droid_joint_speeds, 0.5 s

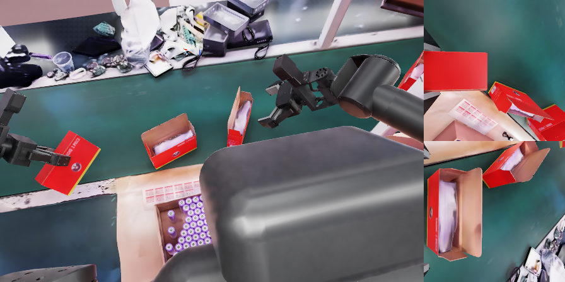R joints -41 -53 53 -101 -39 36 32, 492 -151 145, 31 64 -71, 90 -44 -1, 106. L joints -25 63 -20 -87 21 54 -77, 420 401 164, 7 -60 -79, -65 -63 42, 44. Camera 16 78 852, 48 -9 -87, -18 -98 0

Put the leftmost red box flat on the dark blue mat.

[0.00, 0.00, 0.00, 0.00, 0.00, 0.00, 0.00, 0.00, 0.08, 0.03, 0.11, -0.09, 0.03, 0.12, -0.03, 0.64]
